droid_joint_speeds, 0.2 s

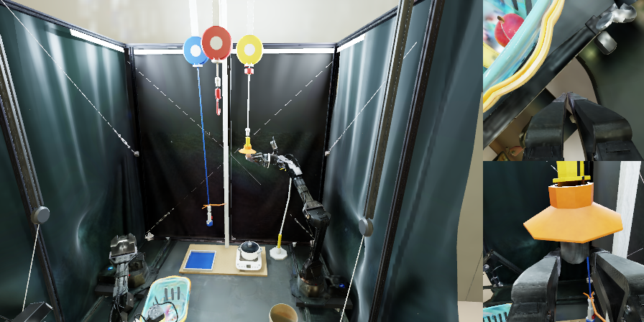R joints -67 -9 -26 85 63 -55, 232 -133 682, 1 98 17, 100 -1 -2, 29. L joints -66 34 -17 28 87 -120, -374 195 98, 40 -35 -85, -66 -75 0, 0. Camera -999 -168 1026, 96 6 -28, 6 -100 1

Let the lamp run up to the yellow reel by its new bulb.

[0.00, 0.00, 0.00, 0.00, 0.00, 0.00, 1.00, 0.00, 0.00, 0.01, 0.00, 0.00, 0.00, 1.00]
